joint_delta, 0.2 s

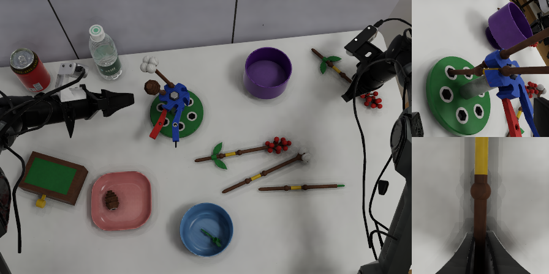R joints -18 137 -104 12 53 -59, 483 -424 14, 18 12 -98, 56 -83 0, 7. L joints 3 128 -81 -78 63 71, 466 135 116, 26 -86 -44, -43 -51 75, 85. Camera 17 -1 1018, 35 -4 -94, -12 -99 0

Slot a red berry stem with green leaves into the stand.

R500471492501543507493
